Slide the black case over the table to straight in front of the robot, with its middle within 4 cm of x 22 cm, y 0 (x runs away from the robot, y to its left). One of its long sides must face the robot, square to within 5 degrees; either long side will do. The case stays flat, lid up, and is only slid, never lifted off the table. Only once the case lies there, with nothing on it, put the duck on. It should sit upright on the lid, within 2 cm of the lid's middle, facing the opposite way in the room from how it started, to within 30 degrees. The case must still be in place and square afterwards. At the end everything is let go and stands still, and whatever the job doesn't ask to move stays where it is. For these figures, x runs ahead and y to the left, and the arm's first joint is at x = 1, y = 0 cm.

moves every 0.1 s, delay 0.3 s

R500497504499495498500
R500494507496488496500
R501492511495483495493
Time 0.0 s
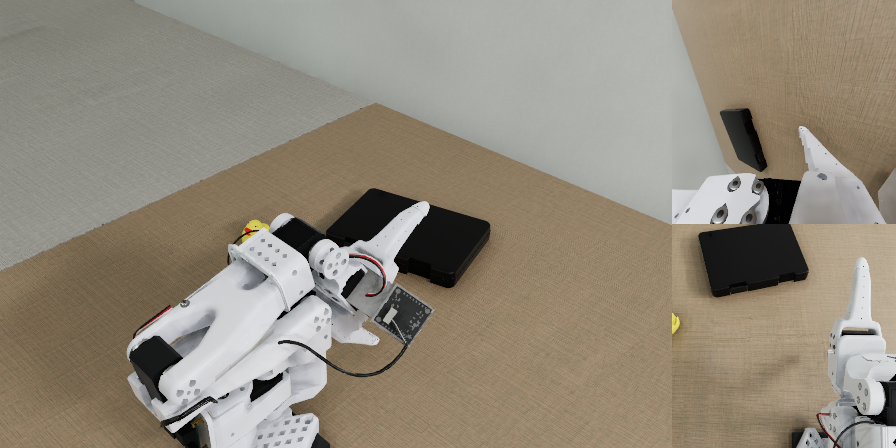C534 R511622386539584537437554443115

R500493513494482494493
R500494514494481495490
R501494516495481494494
R500495518495481494492
R500496519495481494495
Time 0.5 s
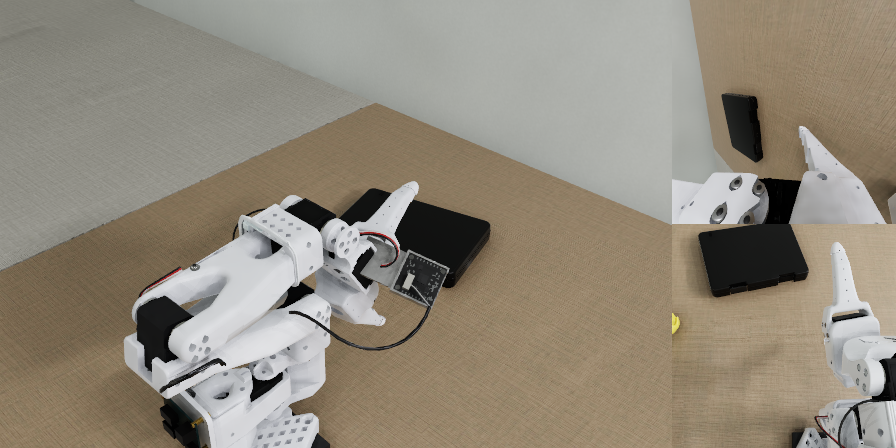C534 R512618392536584541458554427108

R501497519495481494493
R501497520495481493495
R501498521495481493492
R501499522495482493494
R501500523495482493492
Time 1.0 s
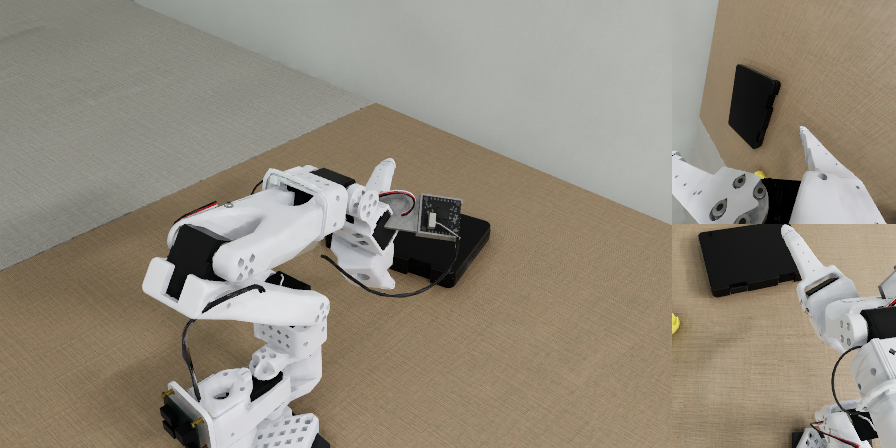C534 R513616402532583546491551414098

R501501523495481492495
R501501523495481492493
R501501523495482492495
R501500513497489495500
R500500511498491496494
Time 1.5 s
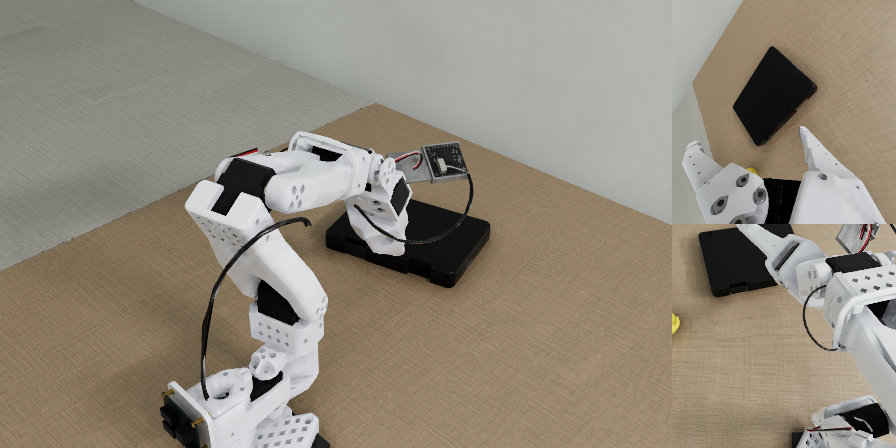C534 R515615413529582549522544413088

R501500515497488494495
R500500515497488494500
R499500508498493497500
R499500506498494497495
R499500507498493496495
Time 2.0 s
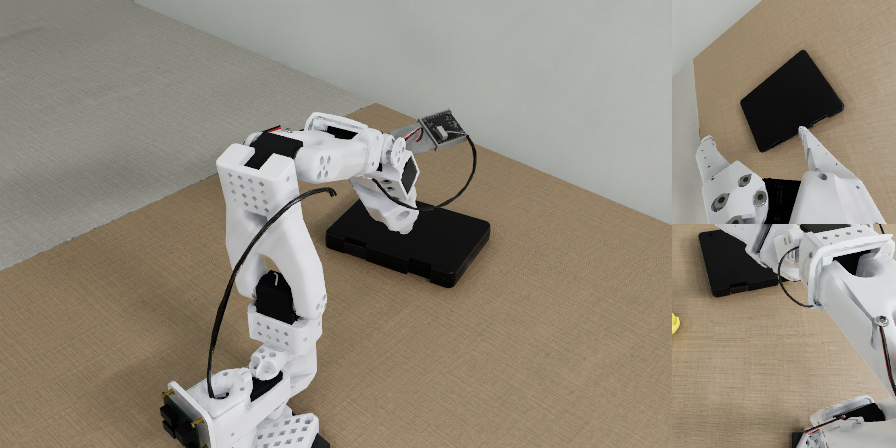C534 R516615422527582551545536418081

R499501508498493497500
R499500508498493497500
R499500507498493496500
R499501507498493496500
R499501504498495498500
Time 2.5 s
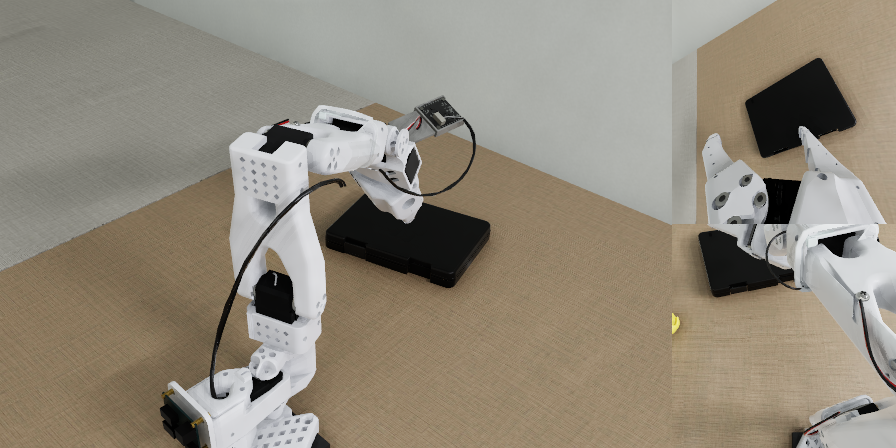C534 R517615426526581552554533422077

R498500501498497499500
R498500501499497499500
R498501500
R498500500
R498500500
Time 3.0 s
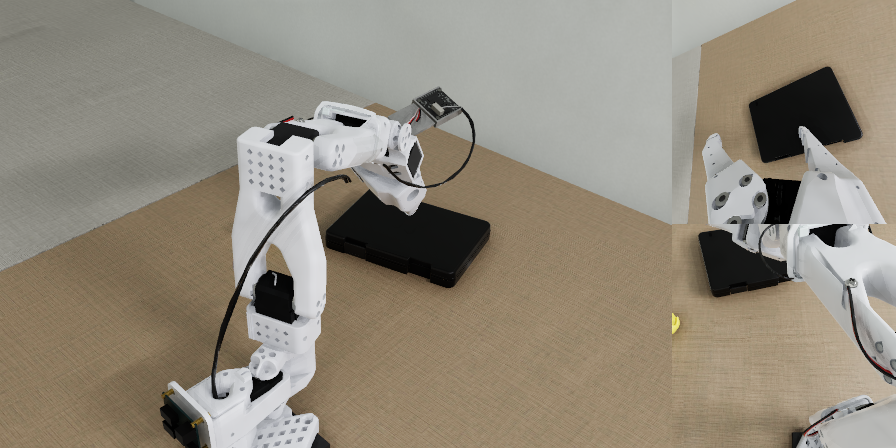C534 R517615428526581553558530425077

hold
hold
hold
hold
hold
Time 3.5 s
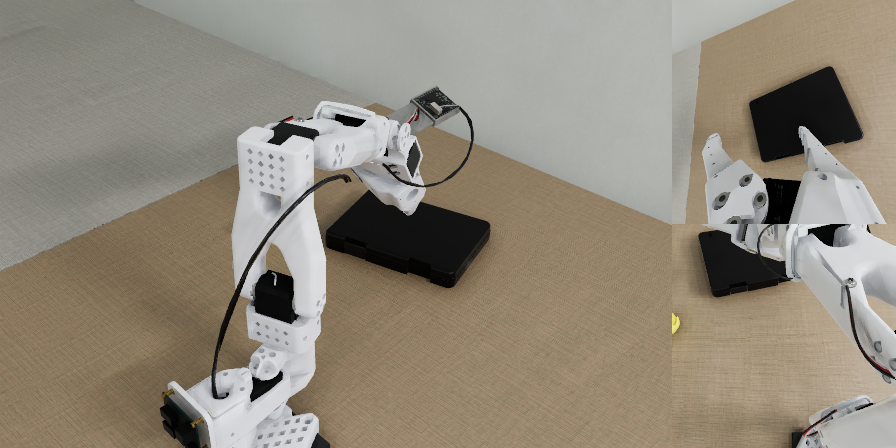C534 R517615428526581553560530425077

R500500504499494497500
R501500509498488493500
R502500514497486491500
R502501517497485491500
R502501521497485490500
R503502522497484490500
R503502523497485490495
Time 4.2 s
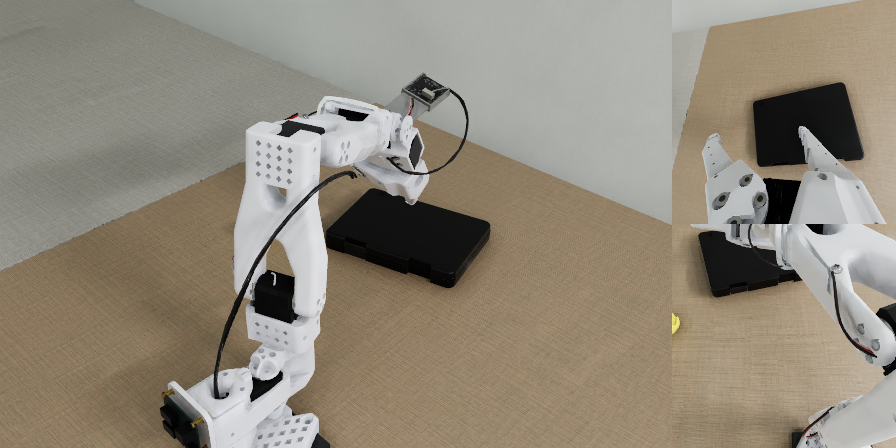C534 R517615433526580555575519437077

R503502523497485490495
R503505522498485490500
R503509520498485490500
R502514517497485489500
R501518514497485489500
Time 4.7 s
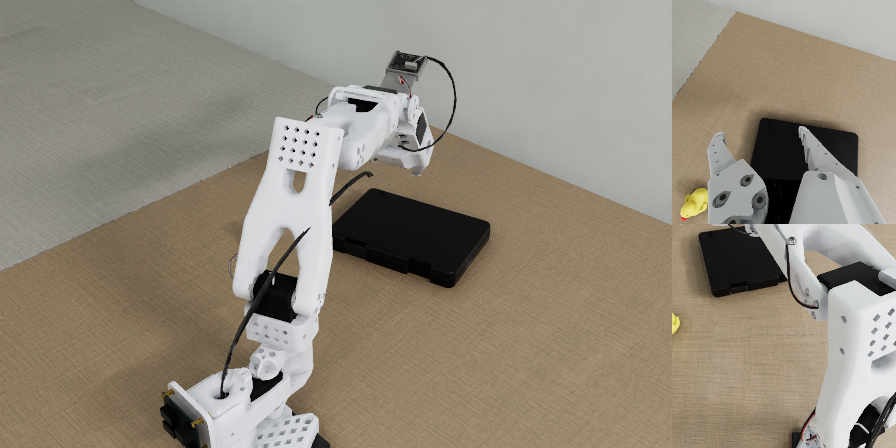C534 R519615446525577559593498464073

R501512507498492494500
R500512501498499500500
R501513500
R501514500
R500511500499500500500
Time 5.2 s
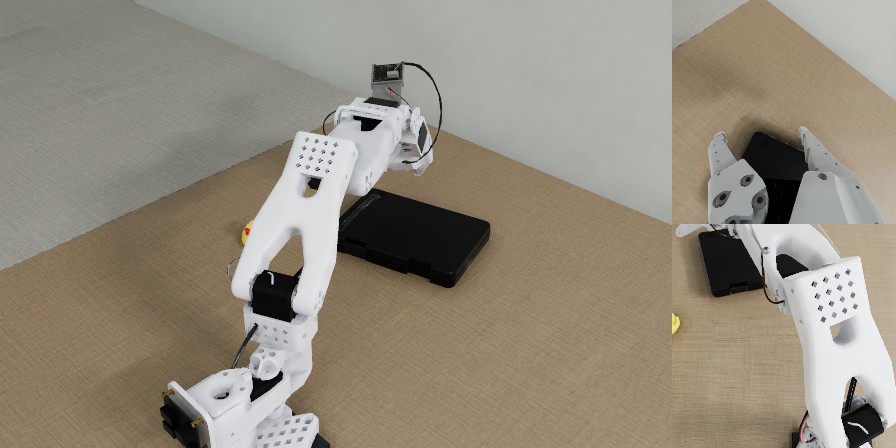C534 R520621452524576560597483483073

R500508500
R501508500
R501506501
R500507501
R501507500
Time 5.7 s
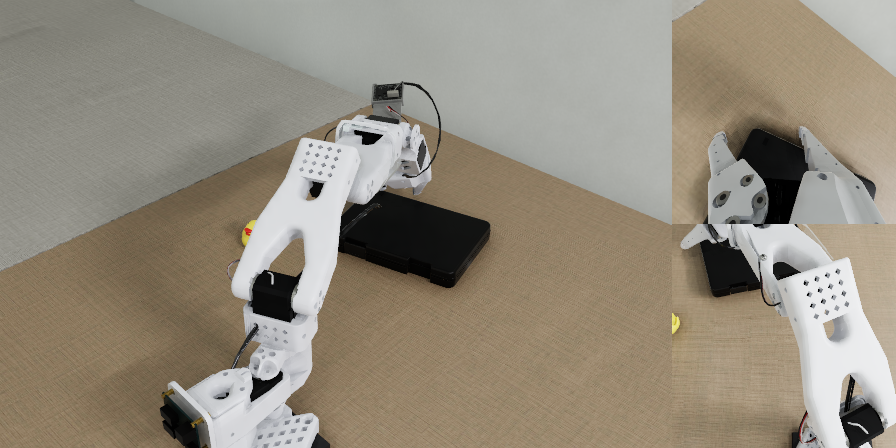C534 R519627451523579557597484483073

R501505500
R500504499
hold
hold
hold
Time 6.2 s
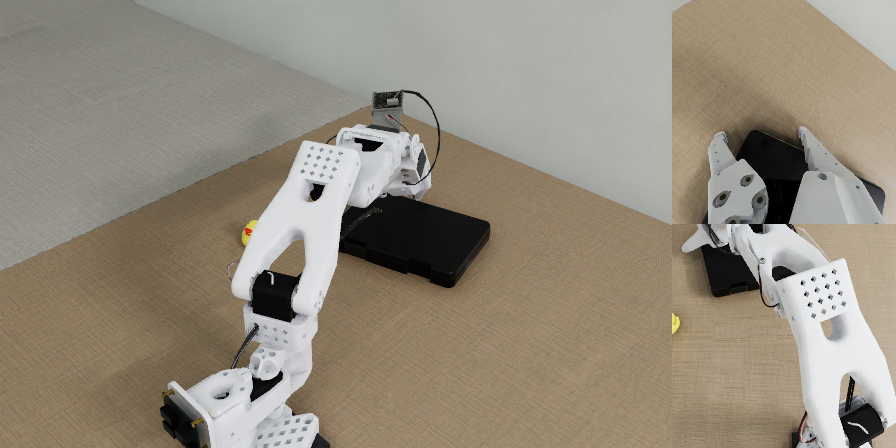C534 R520629451523578558597484483073

hold
hold
hold
hold
R499500495497501502485
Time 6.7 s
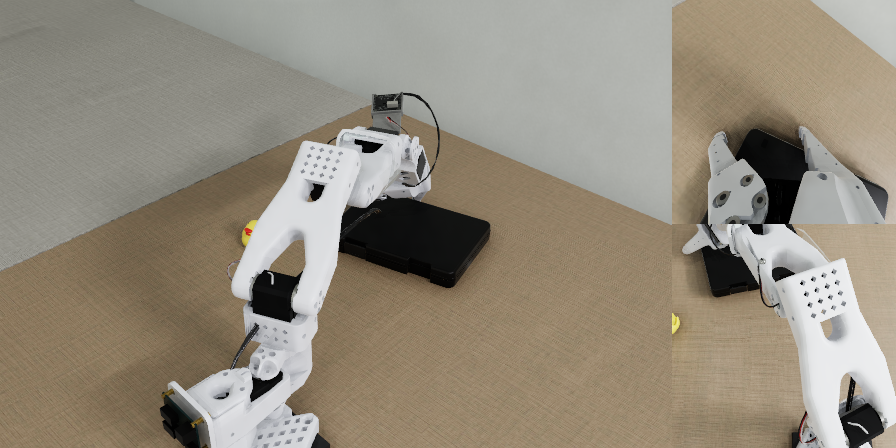C534 R519630451523578558597484483073

R497499491493502505485
R504500483490505506490
R512501478489506505500
R514502475488507505500
R516501476490508505500
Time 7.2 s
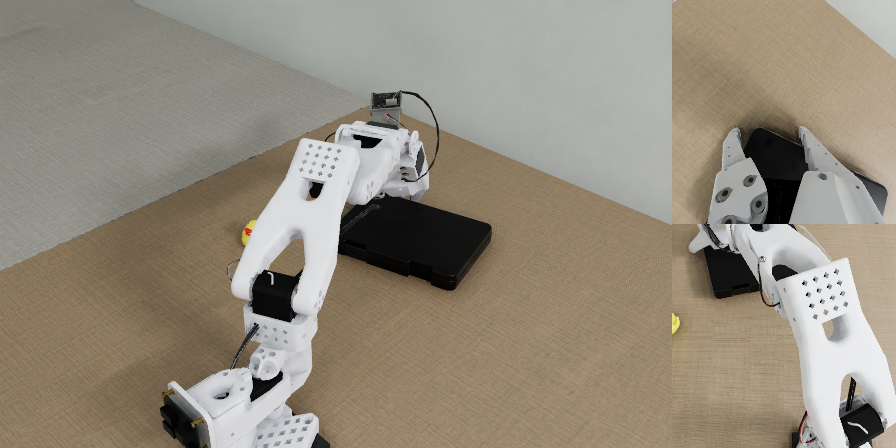C534 R518629449521583552598485485059

R510502485494506504500
R508502486498506502500
R508500484500506501500
R509501483500506501500
R506501489500504501500
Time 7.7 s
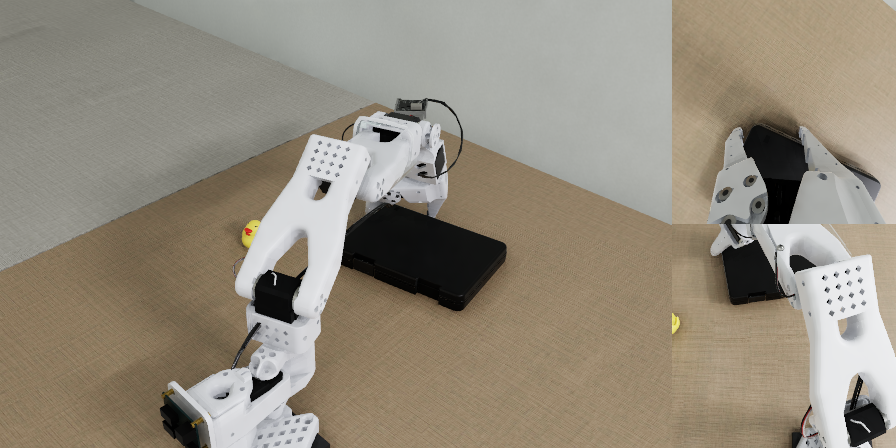C534 R523629440519590539597489478059

R506501491500504501500
R506502490500504501500
R505502489499504501500
R505502489499504501500
R505502490499504501500
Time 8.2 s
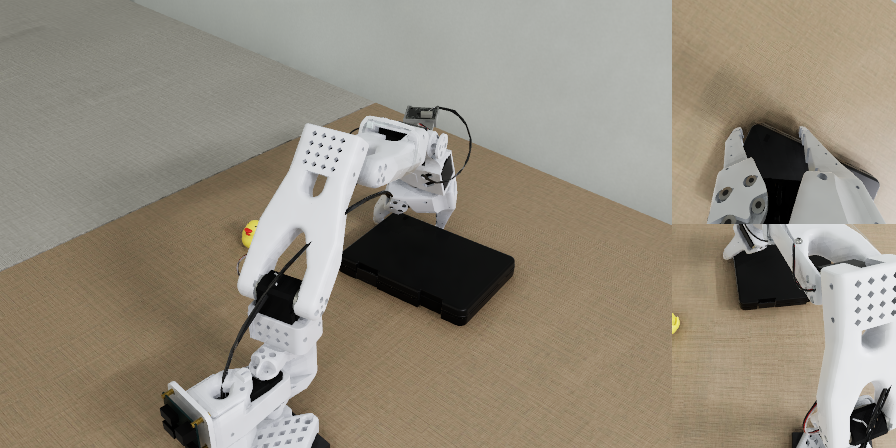C534 R525629436522589540596489473059

R505502490499504501500
R505502491499504501500
R503502494499503501500
R502502496
R502502496
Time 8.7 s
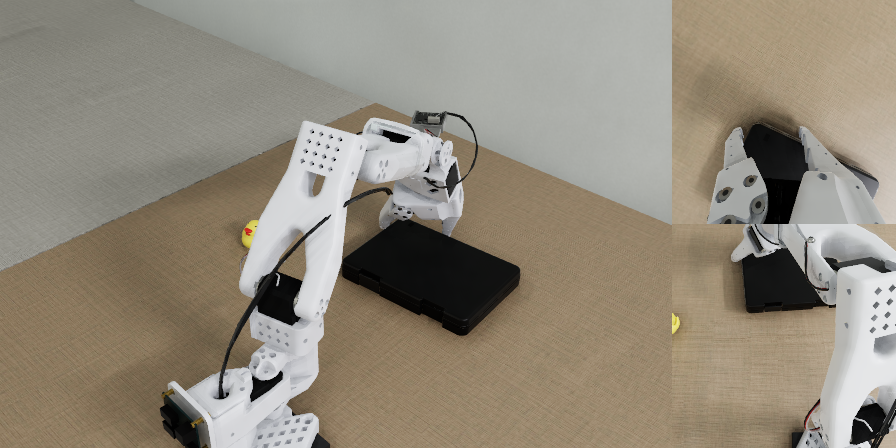C534 R526629432523589539595489469059

R502502496
R503503497
R502502497
R501502498
R501502499
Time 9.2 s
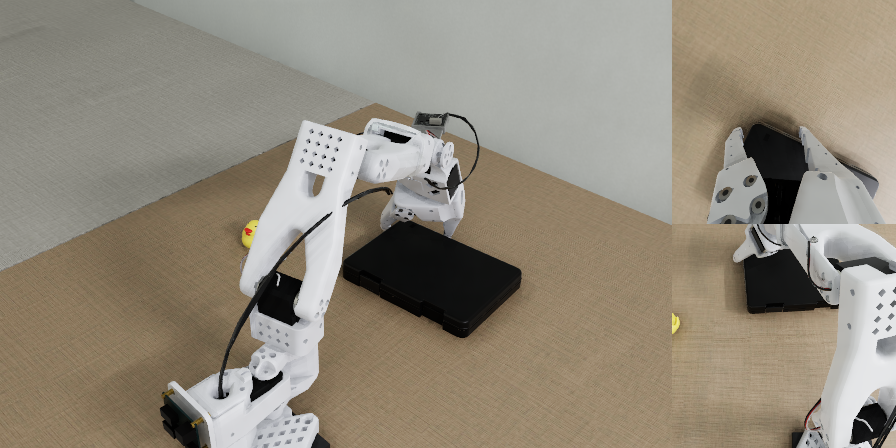C534 R527629432524589539594489469059

hold
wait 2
R502501491500503500500
R504501483500506501500
R504500481500506501500
R502499486501505500500
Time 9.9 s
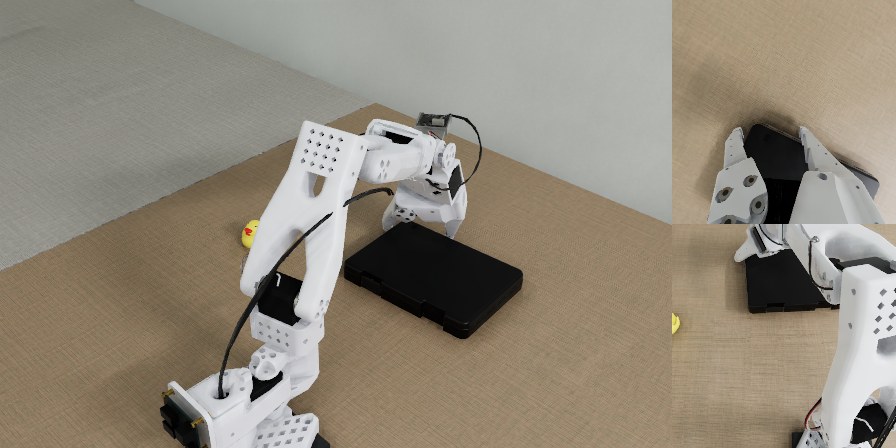C534 R527629431524589539594489467059

R502499489501504500500
R501499494
R500498496501501499500
R500498494501502499500
R501498493
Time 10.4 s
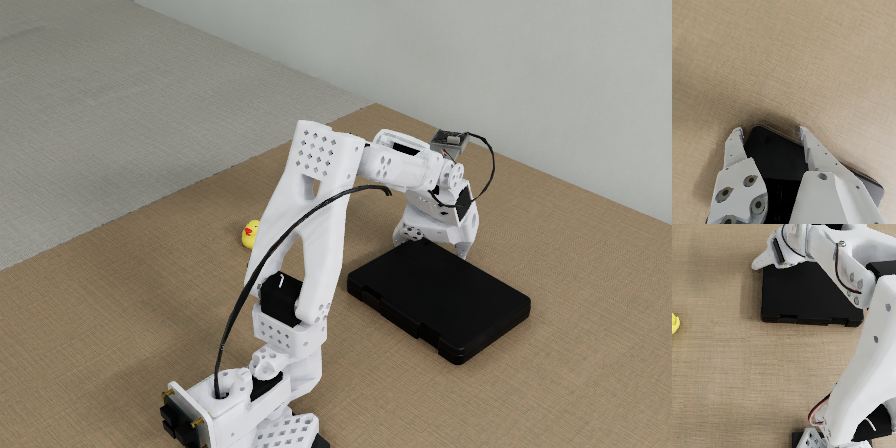C534 R529630423527589536590490458059

R501498494501502499500
R501498495502502499500
R501498496
R500499498
hold
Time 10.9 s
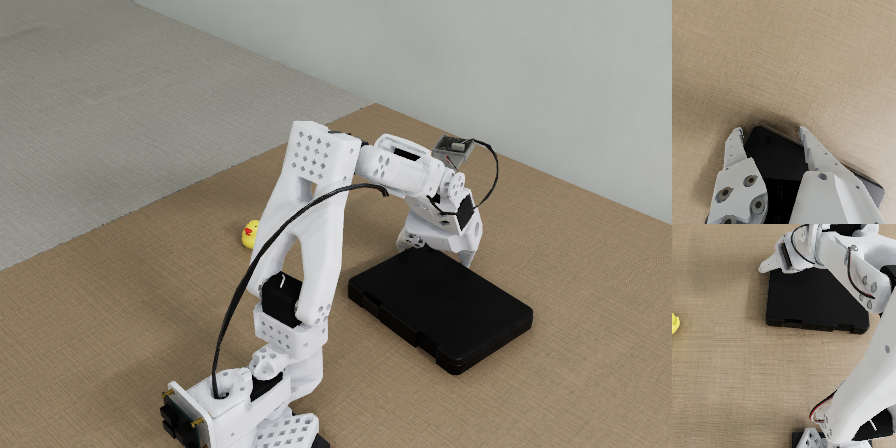C534 R530629420529588537588490454059

hold
hold
R497499497499498500500
R494499495498497500500
R494499496498497500500
R495498496497496500500
